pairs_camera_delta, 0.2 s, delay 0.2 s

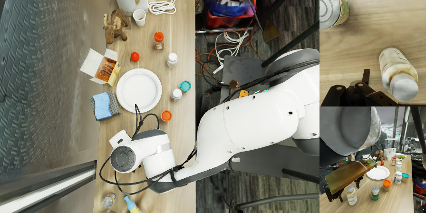R -98 196 851, 0 18 98, -13 98 -17, 74. Camera 932, -1 -17 -99

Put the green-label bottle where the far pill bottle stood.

position x=+10 y=-14 z=-79 rotation rx=+0.3 ry=+0.3 rz=-0.1 grip=+9
